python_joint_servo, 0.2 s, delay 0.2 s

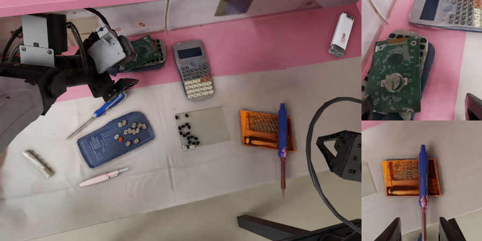R joints 16 53 54 -63 9 35, 215 -278 172, 47 -3 -88, -33 -93 -15, 34. L joints -17 128 89 -13 38 46, 485 54 54, 29 -73 -62, -95 -28 -11, 82. Camera 203 42 582, 24 -16 -96, -21 -97 10
right.servo_j([0.272, 0.932, 0.935, -1.105, 0.150, 0.608])
right.gripper.move(0.034)
left.servo_j([-0.297, 2.232, 1.554, -0.226, 0.658, 0.801])
left.gripper.move(0.082)

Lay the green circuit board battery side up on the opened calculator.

right.gripper.move(0.035)
left.servo_j([-0.298, 2.187, 1.535, -0.229, 0.656, 0.800])
left.gripper.move(0.083)
